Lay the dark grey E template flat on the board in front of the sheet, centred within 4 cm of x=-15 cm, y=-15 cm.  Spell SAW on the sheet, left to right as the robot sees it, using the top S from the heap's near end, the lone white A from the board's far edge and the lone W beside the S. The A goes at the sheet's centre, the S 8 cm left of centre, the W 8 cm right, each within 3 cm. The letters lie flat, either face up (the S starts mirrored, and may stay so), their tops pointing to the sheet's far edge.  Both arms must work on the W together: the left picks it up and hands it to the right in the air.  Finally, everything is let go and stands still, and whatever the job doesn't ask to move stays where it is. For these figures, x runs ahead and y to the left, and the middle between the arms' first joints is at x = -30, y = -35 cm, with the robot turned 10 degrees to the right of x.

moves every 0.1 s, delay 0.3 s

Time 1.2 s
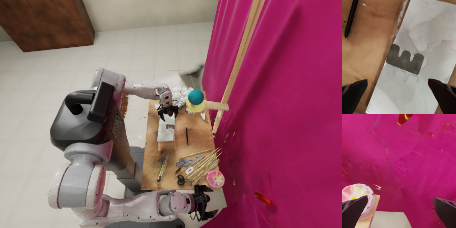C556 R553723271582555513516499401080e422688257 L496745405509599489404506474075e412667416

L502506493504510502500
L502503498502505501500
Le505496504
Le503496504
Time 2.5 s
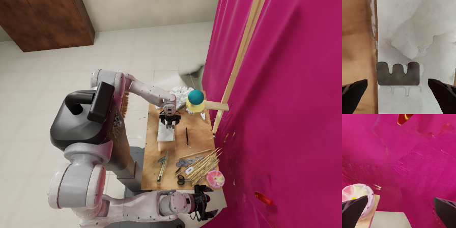C556 R553723271582555513516499401080e422688257 L497752399499600500400499504075e426665422

L499511498
L500507498
L501503500
L500502499
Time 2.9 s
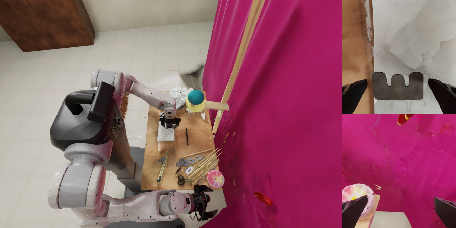C556 R553723271582555513516499401080e422688257 L497758397499600500400499503075e427666421

L500502499500501500475
L500502499500501500475e503496504
L502502500500501499484e503496504
L500502500500500500488
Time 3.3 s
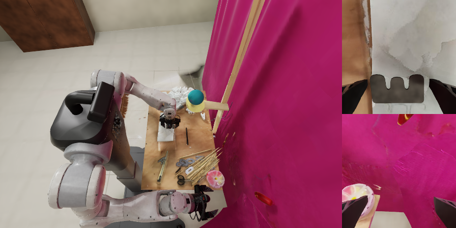C556 R553723271582555513516499401080e422688257 L496759397498600500400498504071e428666420

L499502500500500500488
L499502500500500500488
hold
hold
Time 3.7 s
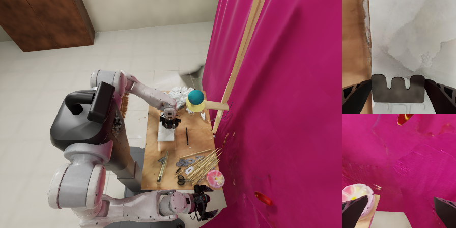C556 R553723271582555513516499401080e422688257 L497759397498600500400498504062e428665421

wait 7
L499499500
L499496500
L492491495
L486488491
L472490483
L461493477
L450498470
L445500467
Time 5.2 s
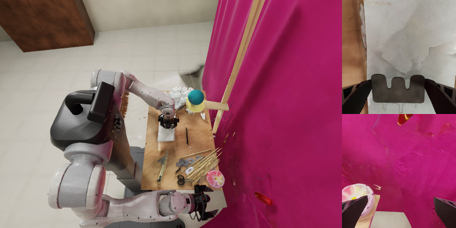C556 R553723271582555513516499401080e422688257 L493755395499600501400499504062e426663423

L444503467
L447505469
L460509476
L470512481
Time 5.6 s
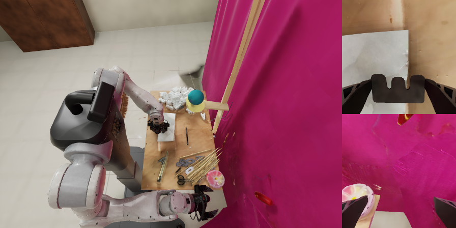C556 R553723271582555513516499401080e422688257 L475754384500600501400500504062e416659424

L485513491
L492515496
L498511499
L499507499
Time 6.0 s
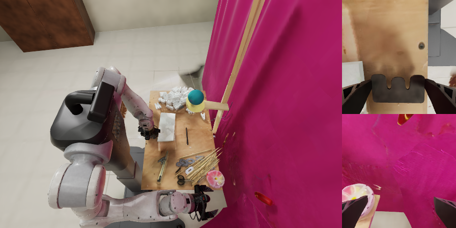C556 R553723271582555513516499401080e422688257 L461758375499600500400499504062e410659422

L500503500500500500514
L500501499500500500513
L500500499500500500510
hold
